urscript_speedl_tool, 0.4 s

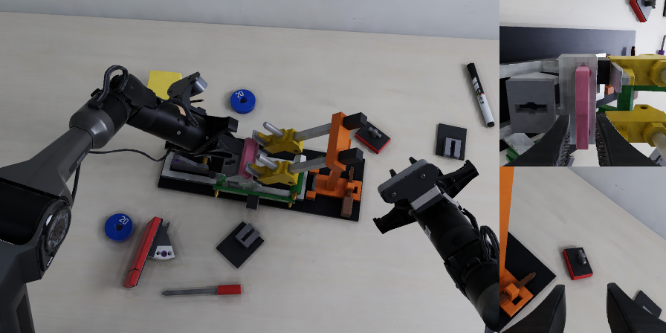R 247 798 345, -17 53 83, 82 -40 42, 29. L -34 842 409, 71 70 -2, 69 -71 -12, 20. Camera 951, 0 91 41, 100 0 0

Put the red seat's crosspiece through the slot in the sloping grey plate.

speedl(in_tool([-0.016, 0.016, 0.108, 0.35, 0.21, 0.19]), a=5) # right
rq_move(181) # right
speedl(in_tool([0.000, -0.001, 0.000, 0.00, 0.00, 0.00]), a=5) # left
rq_move(202) # left
